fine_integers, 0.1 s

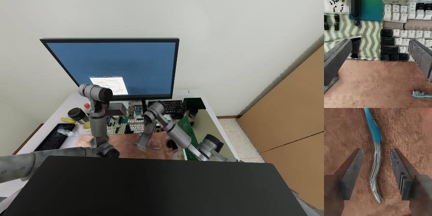R 367 94 60, 4 13 -99, 96 -28 0, 28. L 492 296 149, 25 3 -97, 10 -100 0, 59. Base. Head 0 50. Camera 145 -3 666, 66 1 -75, 3 -100 1
36734,9373,6000,-24461,-18269,-1732,2768,49166,29611,14914,-30976,-1537,-4016,5937,0,0,0,-2,8707

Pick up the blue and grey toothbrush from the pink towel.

36619,9473,5014,-24461,-18269,-1732,2716,49173,29630,14915,-30962,-1543,-4044,5812,-16,3,2,-1,8702
